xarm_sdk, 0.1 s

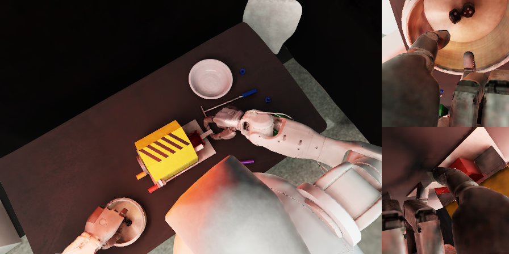R 353 -177 23, 9 49 -87, -97 22 2, 14, tips -48 -82 194, -46 -104 195, -28 -77 96, -8 -81 89, 10 -88 81. L 280 267 97, 0 0 -100, 72 -69 0, 31, tips -52 74 195, -51 112 195, -29 79 95, -10 81 92, 9 87 81. Camera 188 45 1038, 22 -17 -96, -61 -79 0
right.set_servo_cartesian([353.2, -177.2, 23.3, 178.7, 29.8, -103.5])
right.set_gripper_position(130)
right.move_thumb(-48.3, -81.5, 193.6)
right.move_index(-46.4, -103.5, 194.6)
right.move_middle(-28.1, -76.6, 96.2)
right.move_ring(-7.9, -81.0, 89.3)
right.move_little(9.6, -88.3, 80.6)
left.set_servo_cartesian([280.4, 266.8, 97.2, -179.9, -0.3, 46.2])
left.set_gripper_position(265)
left.move_thumb(-52.4, 73.5, 195.2)
left.move_index(-51.4, 112.0, 195.2)
left.move_middle(-28.7, 78.6, 95.1)
left.move_ring(-9.7, 80.8, 91.5)
left.move_little(8.7, 87.4, 81.4)

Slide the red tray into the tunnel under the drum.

right.set_servo_cartesian([353.9, -171.8, 23.3, 178.7, 29.7, -103.6])
right.set_gripper_position(0)
left.set_servo_cartesian([280.7, 266.9, 97.3, -180.0, -0.3, 46.3])
left.set_gripper_position(286)
left.move_thumb(-52.0, 74.4, 194.9)
